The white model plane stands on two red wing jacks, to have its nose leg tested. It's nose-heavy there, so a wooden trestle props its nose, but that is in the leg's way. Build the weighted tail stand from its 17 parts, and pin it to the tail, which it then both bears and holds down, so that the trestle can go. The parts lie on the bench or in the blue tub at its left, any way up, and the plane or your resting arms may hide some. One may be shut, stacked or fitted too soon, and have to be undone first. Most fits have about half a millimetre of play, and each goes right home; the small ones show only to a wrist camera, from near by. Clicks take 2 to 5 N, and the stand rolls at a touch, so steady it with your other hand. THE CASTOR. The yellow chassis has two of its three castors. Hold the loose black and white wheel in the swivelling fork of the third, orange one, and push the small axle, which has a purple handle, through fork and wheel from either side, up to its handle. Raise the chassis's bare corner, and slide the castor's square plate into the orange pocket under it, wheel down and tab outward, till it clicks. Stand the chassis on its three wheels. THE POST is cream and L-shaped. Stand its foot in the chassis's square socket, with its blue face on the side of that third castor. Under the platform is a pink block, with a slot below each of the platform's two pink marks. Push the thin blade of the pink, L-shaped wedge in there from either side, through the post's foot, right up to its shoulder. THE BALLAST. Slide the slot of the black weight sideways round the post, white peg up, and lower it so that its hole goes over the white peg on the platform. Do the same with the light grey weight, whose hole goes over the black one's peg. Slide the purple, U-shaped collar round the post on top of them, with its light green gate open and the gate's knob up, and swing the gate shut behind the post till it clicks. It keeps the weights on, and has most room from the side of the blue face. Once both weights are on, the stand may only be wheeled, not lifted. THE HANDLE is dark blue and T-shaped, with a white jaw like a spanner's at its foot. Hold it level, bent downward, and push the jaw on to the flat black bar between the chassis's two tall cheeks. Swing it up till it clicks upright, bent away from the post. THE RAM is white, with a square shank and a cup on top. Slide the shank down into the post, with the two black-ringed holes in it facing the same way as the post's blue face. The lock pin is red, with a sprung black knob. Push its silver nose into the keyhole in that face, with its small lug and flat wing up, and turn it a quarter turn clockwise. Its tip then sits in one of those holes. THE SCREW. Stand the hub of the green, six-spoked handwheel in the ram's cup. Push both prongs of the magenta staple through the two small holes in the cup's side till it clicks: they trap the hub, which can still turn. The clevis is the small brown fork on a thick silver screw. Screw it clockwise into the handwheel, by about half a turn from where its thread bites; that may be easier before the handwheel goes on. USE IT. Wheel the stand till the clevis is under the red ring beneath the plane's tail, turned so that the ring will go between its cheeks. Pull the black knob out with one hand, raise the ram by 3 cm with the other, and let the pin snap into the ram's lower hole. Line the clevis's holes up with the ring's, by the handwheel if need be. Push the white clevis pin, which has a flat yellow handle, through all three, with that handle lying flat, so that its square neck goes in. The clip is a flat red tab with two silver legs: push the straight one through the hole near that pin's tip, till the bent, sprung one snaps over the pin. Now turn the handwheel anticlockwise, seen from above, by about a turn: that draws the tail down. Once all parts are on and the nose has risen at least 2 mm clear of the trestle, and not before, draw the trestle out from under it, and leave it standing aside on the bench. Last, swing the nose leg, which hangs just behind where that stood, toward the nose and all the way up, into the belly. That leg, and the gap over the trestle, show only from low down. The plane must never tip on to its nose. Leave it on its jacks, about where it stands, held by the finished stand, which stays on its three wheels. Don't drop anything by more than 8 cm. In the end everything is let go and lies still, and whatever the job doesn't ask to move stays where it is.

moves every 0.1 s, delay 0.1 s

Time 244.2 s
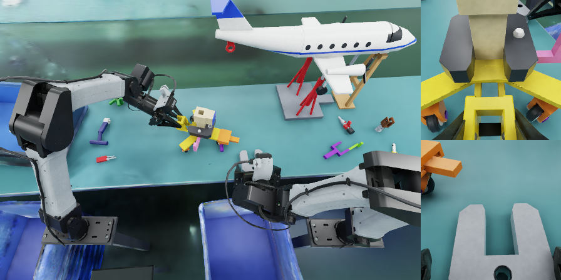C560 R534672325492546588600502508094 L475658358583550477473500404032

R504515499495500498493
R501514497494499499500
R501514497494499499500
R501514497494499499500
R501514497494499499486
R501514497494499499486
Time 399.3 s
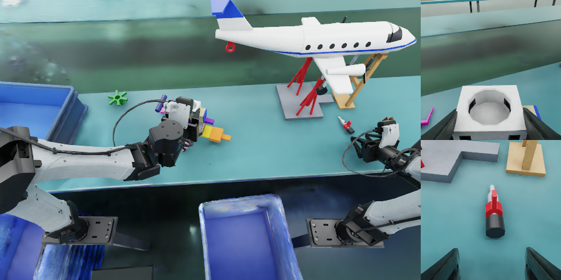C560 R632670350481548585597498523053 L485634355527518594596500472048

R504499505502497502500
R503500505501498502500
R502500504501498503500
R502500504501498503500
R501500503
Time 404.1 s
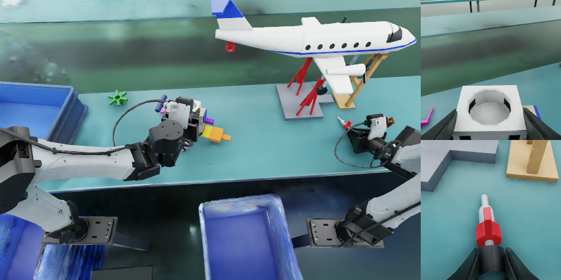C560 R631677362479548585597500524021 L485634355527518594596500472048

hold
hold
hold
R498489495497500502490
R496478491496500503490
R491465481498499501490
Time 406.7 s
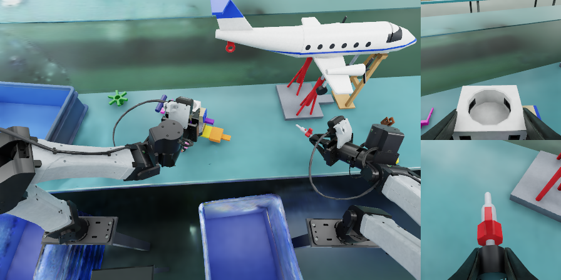C560 R582656341449550571580497559020 L485634355527518594596500472048

R474477506506496503490
R475474505506497504490
R471471504506496505490
R463468502507494506490
R473469504507496505490
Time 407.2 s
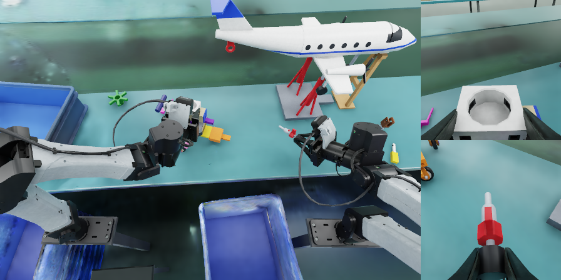C560 R567653339439546564572498569020 L485634355527518594596500472048

R473467504506497506490
R469464504507496507490
R462459503508493508490
R472464505506496507490
R471466504505496507490
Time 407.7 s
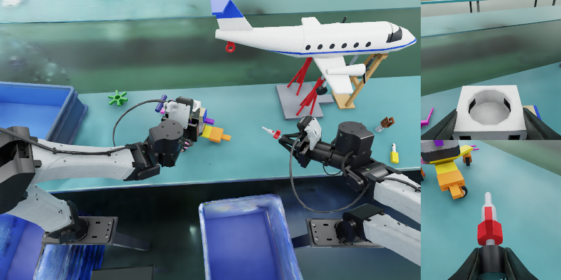C560 R553648336429541558563500578020 L485634355527518594596500472048

R467464504506494507490
R460461503506492508490
R470465504505495507490
R469469510504495506490
R464471516504493505490
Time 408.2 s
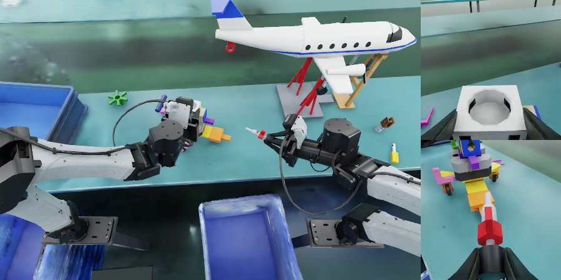C560 R541643333421537549553501584020 L485634355527518594596500472048

R457471519504491505490
R468473514504493505490
R470480517504493505490
R471484521504493504490
R469488523503492503490
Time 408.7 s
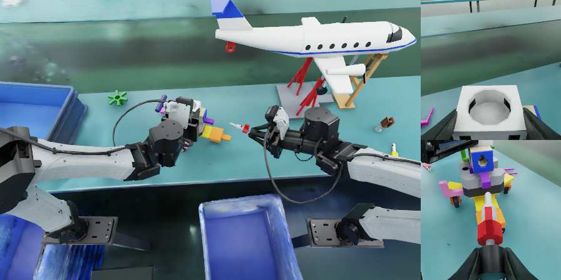C560 R529643339417537542546503589020 L485634355527518594596500472048

R473487519504492503490
R476483515505493504490
R478481512506494504490
R479480511506495504490
R481480510506495504490
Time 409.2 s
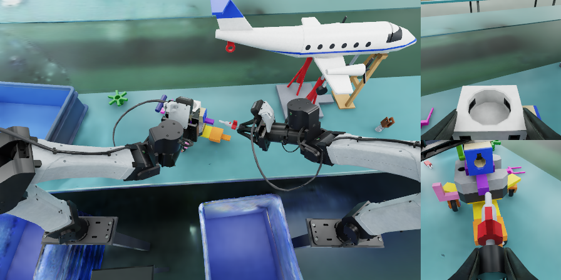C560 R522646344415539536541505591020 L485634355527518594596500472048

R483480510506496504490
R484480509506496504490
R484481509506497504490
R483481510506497504490
R485481509505497504490
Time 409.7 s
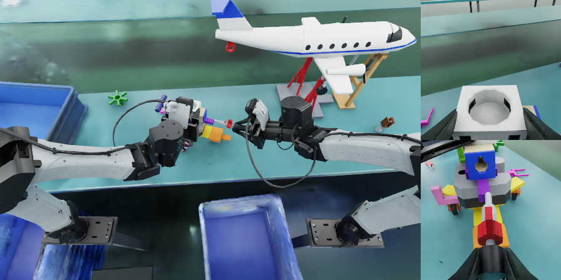C560 R518647346414539535539504592020 L485634355527518595596500472048

R487480507505497504490
R488479505505497504490 L502500499
R489478505505497504490 L503500499
R489478505505497504490 L503500499
R489478505505497504490 L502500499
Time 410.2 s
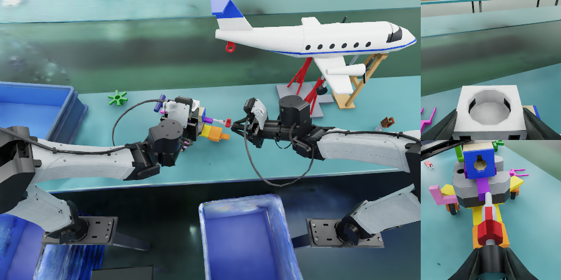C560 R517647347415539534539504592020 L484634356526518595596501474048

R490480504505497504490 L503500499
R492483502504497504490 L505500498
R499496500 L504500498
R503504500 L502500499
R503504501
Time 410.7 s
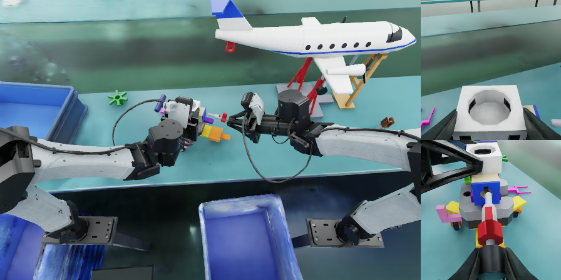C560 R514641348412533533535502594020 L485634355527518595596500472048

R503504501
R503504501
R503504501
R503504501
R502504500
R502504499
R502504499
R502505501499500498490
R501505503499498497490
R499505503498497496490
R496501505499495496490
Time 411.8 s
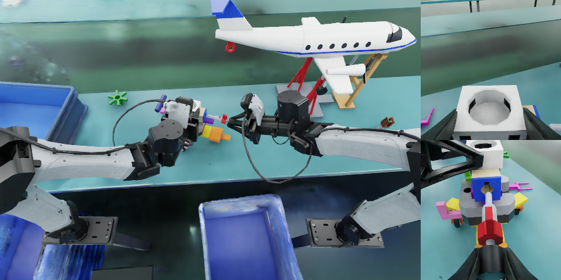C560 R514644347412536531535503594020 L485634355527518594596500472048

R492491506501496499490
R491487506503497501490
R493489504502498501490
R494491503502498501490
R495490503502498502490
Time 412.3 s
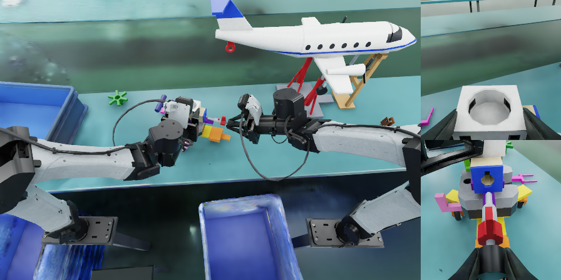C560 R514645348413540529533503594020 L485634355527518594596500472048

R495490504502498502490
R495490504
R494490503502498502490
R496491502
R498494501
R499497501
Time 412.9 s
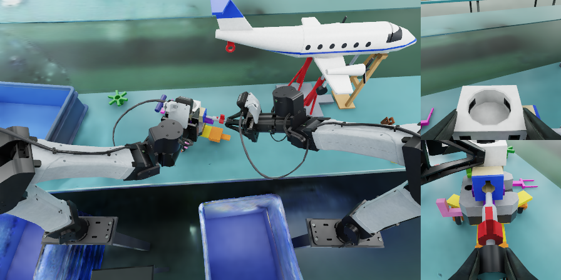C560 R512643348412538528531502595020 L485634355527518594596500472048

hold
hold
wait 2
R499502500
R498502501
R497502502
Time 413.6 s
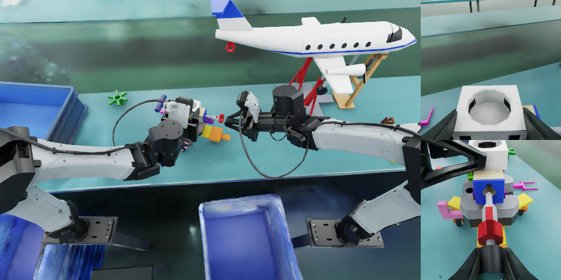C560 R512643348412538527530502595020 L485634355527518594596500472048

R496501503
R495500503
R495499503
R494498503
R493499503
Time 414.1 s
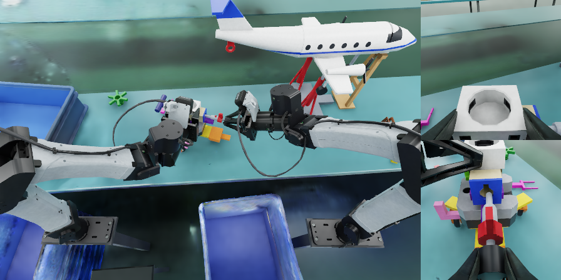C560 R511643350412538527530502595020 L485634355527518594596500472048

R492499502
R493500502
R494499502
R495499502
R496499502
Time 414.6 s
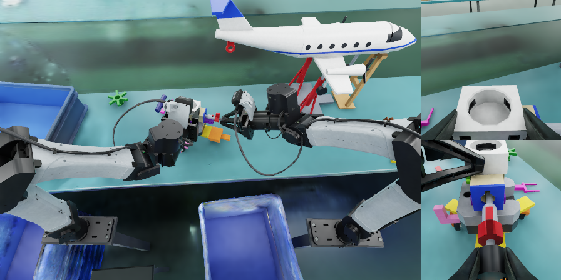C560 R509643350411538526529502596020 L485634355527518594596500472048

R497500502
R498500502
R498500502
R498499501
R498499501
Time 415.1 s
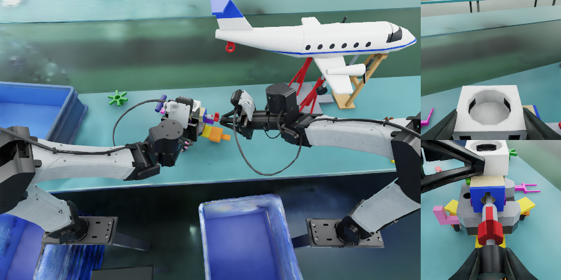C560 R508643350411538526529502596020 L485634355527518594596500472048

hold
hold
hold
hold
hold
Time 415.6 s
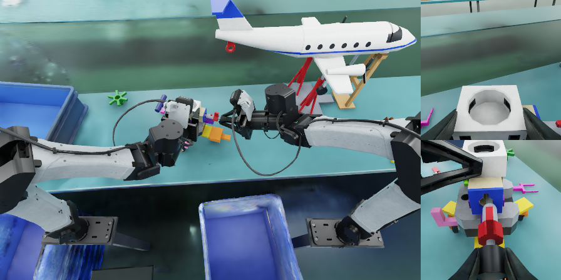C560 R508643350412538528531502595020 L485634355527518594596500472048

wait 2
R500499499
R499499499
R499499499500499500490
R499499499
R498499499
R498499499
R498500499
R498500500
R497501500
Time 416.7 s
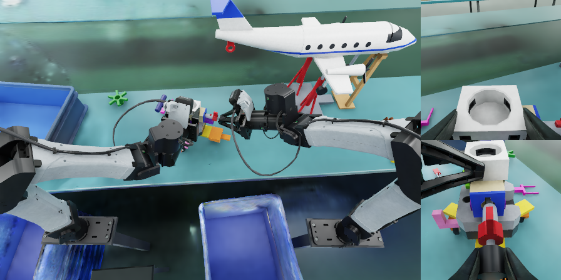C560 R507643350412538528531502595020 L485634355527518594596500472048

R497501501
R497503501
R497503501
R496503500
R496503500
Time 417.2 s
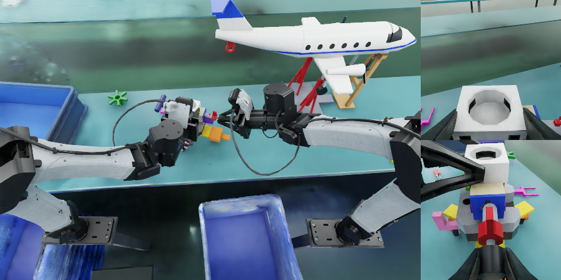C560 R506642351411537528530501595020 L485634355527518595596500473048

R496503500
R496503500
R497503500
R497503500 L502500499
R497503499 L502500499
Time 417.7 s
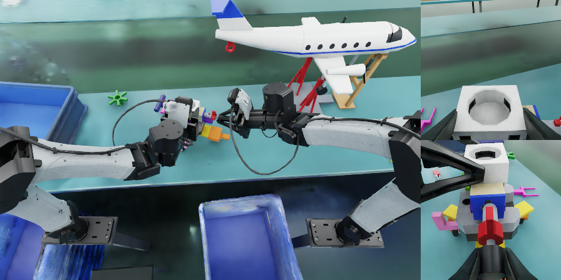C560 R506642351411537528531501595020 L485634356526518595596501474048

R497503500 L502500499
R498502499 L502500499
R498502499 L503500498
R499502498 L503500498
R499502498 L503500498
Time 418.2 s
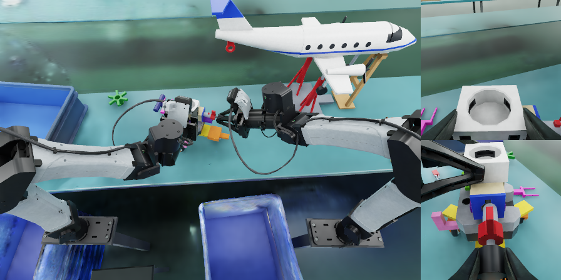C560 R505643351412538528531502595020 L484634356526518595597501474048

L502500498
R503500501
R503500501 L497500501
R503500501 L496500502
R503500501 L496500502
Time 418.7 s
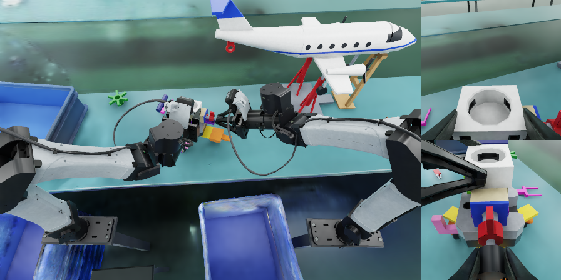C560 R505643350412538527530502595020 L486634355529518594596500471048

R502500500 L496500502
L496500502
R498500500499501500490 L497500501
R496500501499502500490 L497500501
R494499503 L499500500500500500500
R492499504 L501500499500501499500
R491498504501502501490 L502499499
R491498504 L503499498500502499500
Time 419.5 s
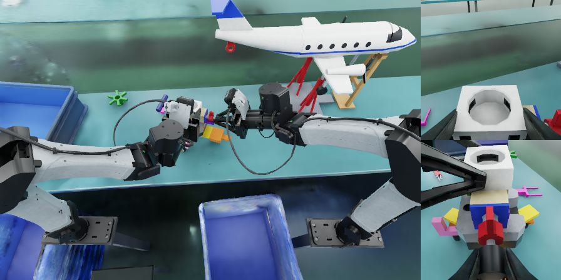C560 R504643351412538527531503595020 L486634355529518594596500471048

R492497504 L504499498
R493497504 L505499497500503498500
R495497503 L504498498500502498500
R496497503 L504499498
R496497503 L504499498
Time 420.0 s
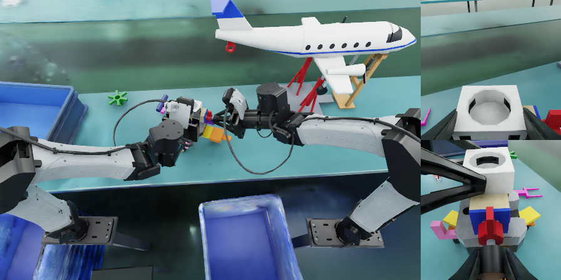C560 R503643351412538528531504595020 L486634355529518594596500471048

R496497503 L504499498
R497497503 L504499498
R498497502 L504499498
R498497502 L504499498
R498497501 L503499498
R498497501 L503499498
R498498501 L503499498
R499498501 L504499498
R499498501 L504499498
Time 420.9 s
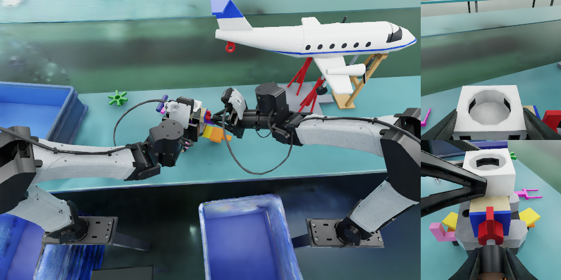C560 R502643351412538528532503595020 L486633355528518594596500471048

R499498501 L504499498
R499498501 L504499498
R499498501 L504499498
R499498501 L503499498
R499498501 L503499498
R499498500 L504499497
R500498500 L504499497
R500498500 L504499497
R500498500 L503499497
R500499500 L501499500500501500500
R501500500 L498500502500499500500
R501501500500500500514 L498499502
hold
R501502499499500499496 L498499501
R505511495496499497488 L493500505500496501500
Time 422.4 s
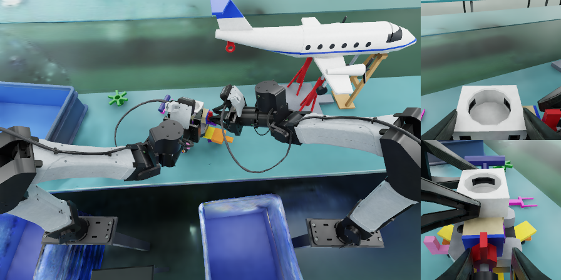C560 R500640352411534530532501595029 L488633354532518593594499467048

R507512498496500497494 L488500507501494501500
R508512499497501497500 L489499507501494501500
R506510498498500498500 L489500507501494501500
R505510497498500498500 L489500506501494501500
R505510497498500498512 L491500505501495501500
